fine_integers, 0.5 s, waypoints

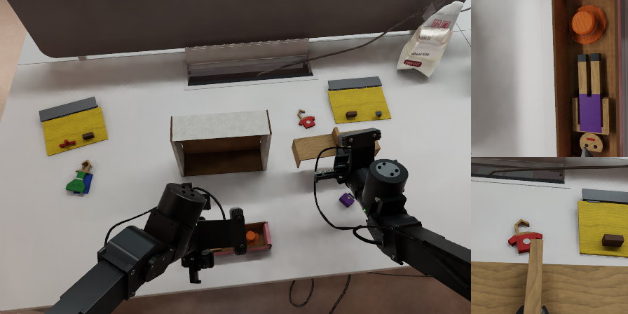R 531 -256 104, 93 7 -35, 8 -100 1, 8. L 374 48 114, 43 -33 -84, -89 0 -46, 59. Camera 155 7 756, 50 -3 -87, -8 -100 0
53144,-25626,10429,-25470,-1089,-17645,796,37373,4844,11361,-19754,21490,-8525,5929

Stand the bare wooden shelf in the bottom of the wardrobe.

45600,-22891,11456,-25721,-739,-17470,0,37585,4580,11357,-27631,14585,-9219,5920
